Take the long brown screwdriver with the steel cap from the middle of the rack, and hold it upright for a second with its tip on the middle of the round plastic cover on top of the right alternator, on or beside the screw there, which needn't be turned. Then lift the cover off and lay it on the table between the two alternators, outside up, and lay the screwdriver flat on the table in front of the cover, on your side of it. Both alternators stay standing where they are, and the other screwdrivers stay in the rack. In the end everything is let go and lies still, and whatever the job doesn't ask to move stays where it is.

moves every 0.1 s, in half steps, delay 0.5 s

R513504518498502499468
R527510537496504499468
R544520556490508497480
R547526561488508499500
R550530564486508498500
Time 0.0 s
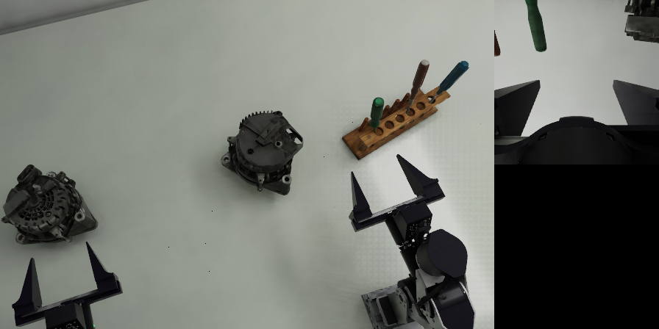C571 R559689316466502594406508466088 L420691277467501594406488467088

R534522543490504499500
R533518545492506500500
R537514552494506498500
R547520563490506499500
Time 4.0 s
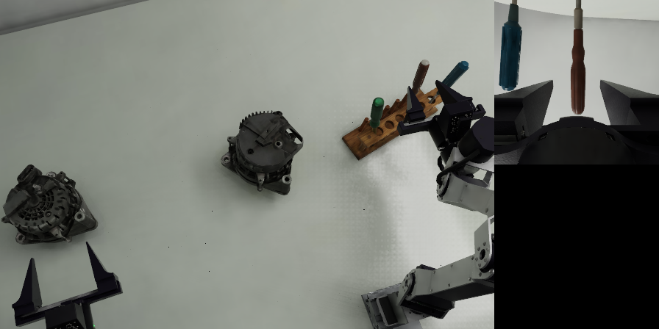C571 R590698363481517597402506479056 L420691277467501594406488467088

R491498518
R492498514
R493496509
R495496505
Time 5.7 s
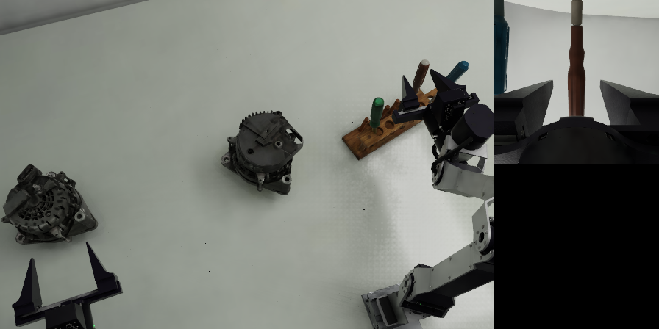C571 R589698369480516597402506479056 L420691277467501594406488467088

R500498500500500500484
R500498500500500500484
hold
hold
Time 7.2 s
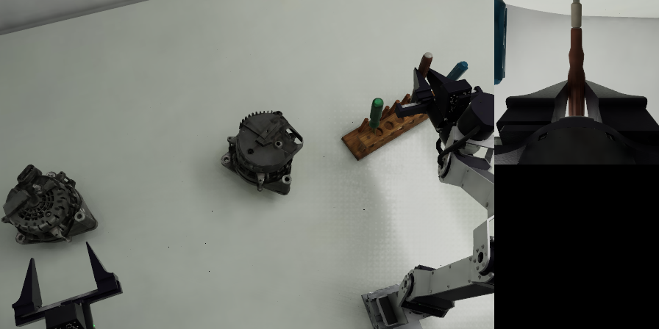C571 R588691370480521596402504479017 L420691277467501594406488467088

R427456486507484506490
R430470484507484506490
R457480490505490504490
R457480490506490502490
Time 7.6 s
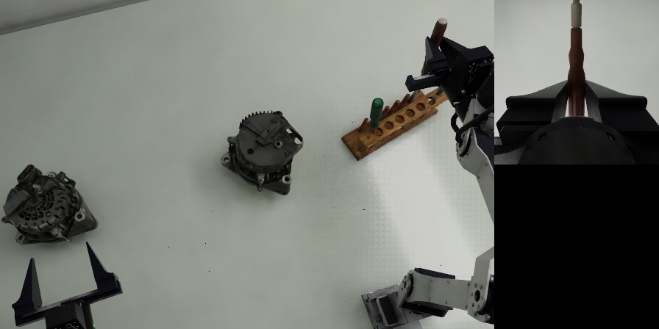C571 R583668371477518596403505476017 L420691277467501594406488467088

R444478486505488504490
R426472481507484506490
R456478487505490504490
R458480486506492502490
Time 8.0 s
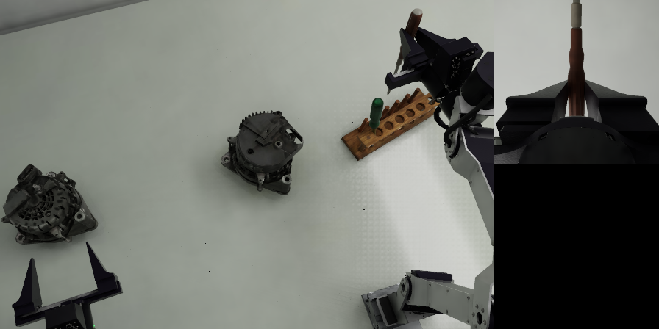C571 R569660368465513593406502465017 L420691277467501594406488467088

R447480481505490504490
R429476472507486506490
R457484482505492504490
R460488478504492501490
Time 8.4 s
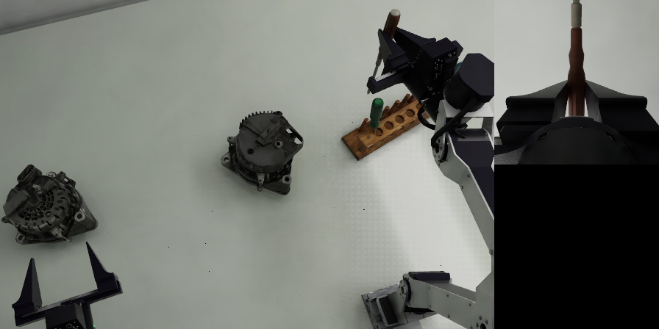C571 R558657365457510590410501457017 L420691277467501594406488467088

R450490471503492503490
R432488460505488504490
R460492474503494503490
R464494473503496503490
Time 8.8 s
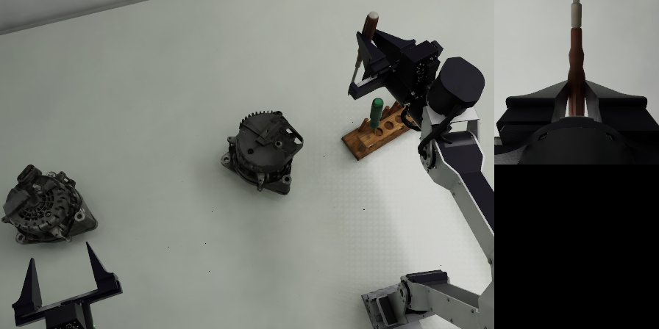C571 R547654362451507587413500450017 L420691277467501594406488467088

R456496465503494503490
R435494450505488504490
R463496469503494503490
R465498469503496503490
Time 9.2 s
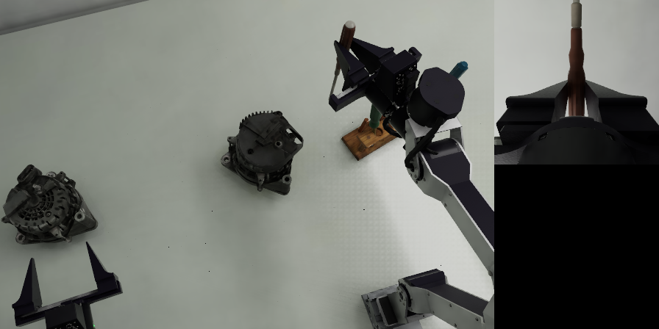C571 R537652356445505584416500445017 L420691277467501594406488467088

R458498463503498503490
R443496451503492503490
R462496466503494503490
R472496475503496505490
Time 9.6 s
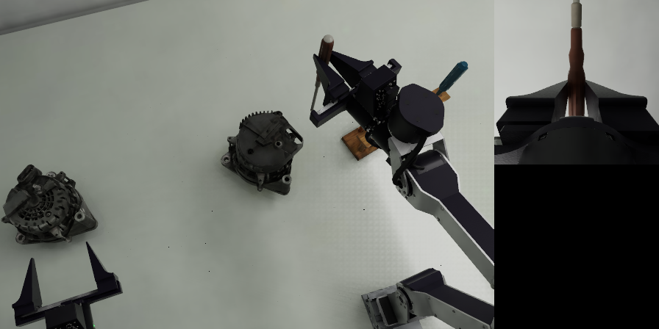C571 R528652349441504581419500441017 L420691277467501594406488467088

R475498478
R472498475503496503490
R478496481
R483496487
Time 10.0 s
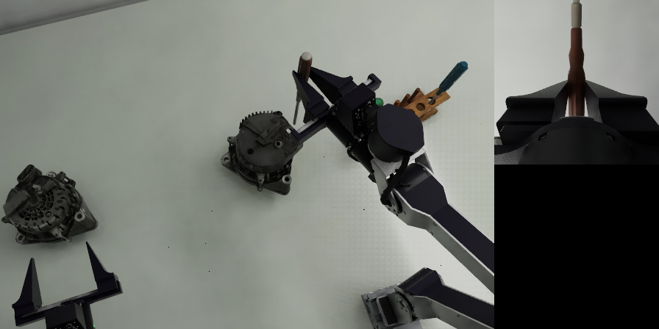C571 R520652342439503579421500439017 L420691277467501594406488467088

R487496488501498502490
R488496490
R490496491
R488496490
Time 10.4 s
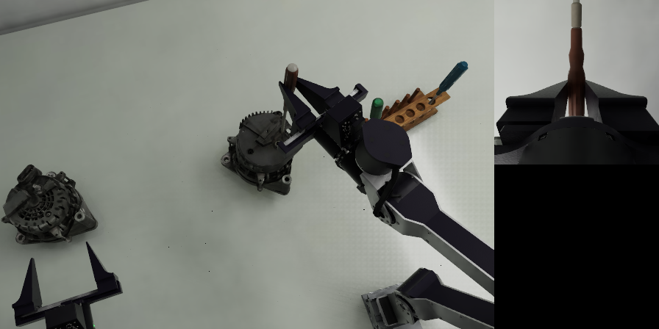C571 R514652338437501578422499437017 L420691277467501594406488467088

R488496490503498503490
R493496494
hold
hold
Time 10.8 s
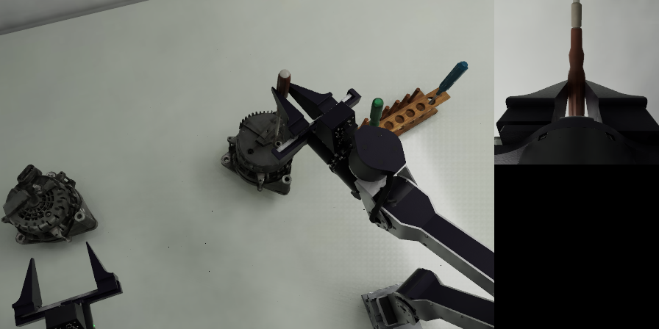C571 R512653335437501577423499437017 L420691277467501594406488467088

hold
hold
hold
hold
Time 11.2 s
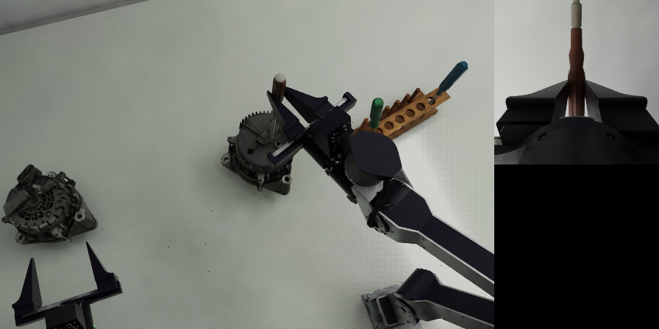C571 R510652334436500577423499436017 L420691277467501594406488467088

hold
hold
R500506500
R502512499
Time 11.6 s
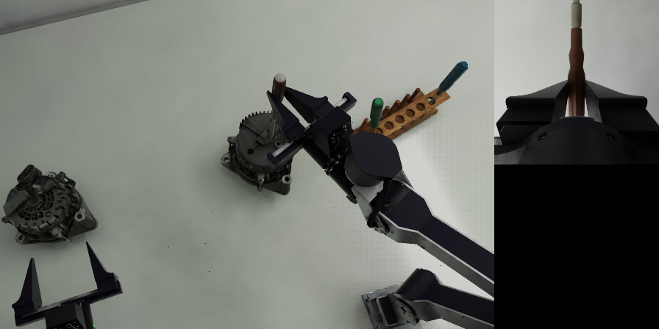C571 R510652334436499577423499436017 L420691277467501594406488467088

R502514499
R502516499
R503514497
R503510497
R503512497
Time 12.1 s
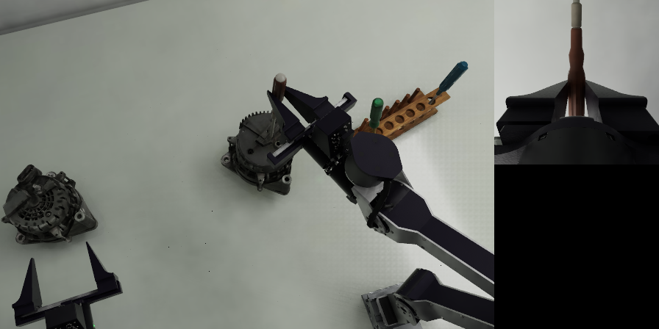C571 R510652334436498577423499436017 L420691277467501594406488467088

R503510497
R502510499
R502508499
R502506501
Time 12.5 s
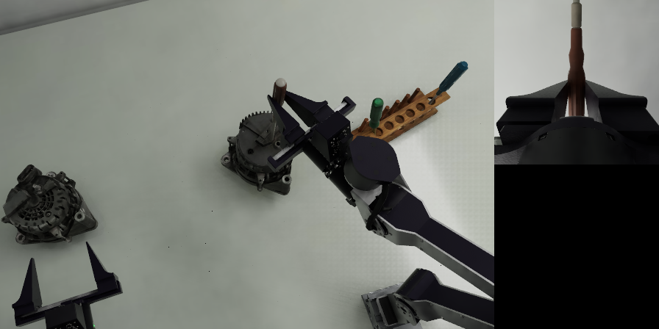C571 R510655333436499577423499436017 L420691277467501594406488467088

R502508501
R502508501
R501510502
R499510502
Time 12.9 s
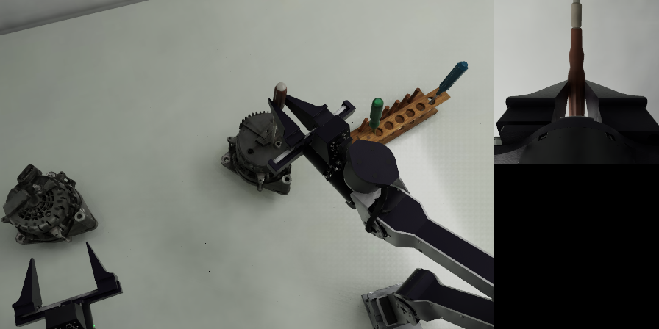C571 R511657333436499577423499436017 L420691277467501594406488467088

R499512502
R499514502
R500516500
R500514500
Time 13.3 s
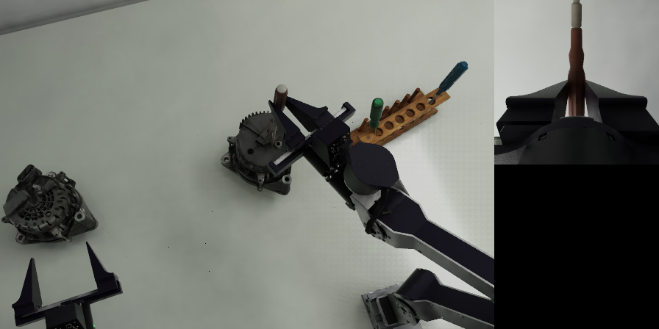C571 R511658333436498577423499436017 L420691277467501594406488467088

R500500500500500500490
hold
hold
R500504500
